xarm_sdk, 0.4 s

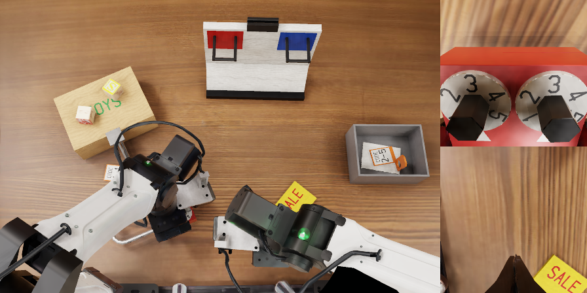R 115 -38 101, 13 22 -97, 99 -5 12, 0. L 177 138 39, 0 1 -100, -93 -37 -1, 77. Camera 12 24 910, 33 0 -94, -2 -100 -1
right.set_servo_cartesian([115.0, -38.4, 100.5, 172.9, -13.2, 88.6])
right.set_gripper_position(0)
left.set_servo_cartesian([176.9, 137.9, 38.8, -179.6, 0.3, -68.1])
left.set_gripper_position(714)

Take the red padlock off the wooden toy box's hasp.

right.set_servo_cartesian([115.2, -38.5, 100.7, 172.9, -13.2, 88.6])
left.set_servo_cartesian([177.2, 133.7, 28.7, -179.2, -0.4, -68.0])
left.set_gripper_position(599)
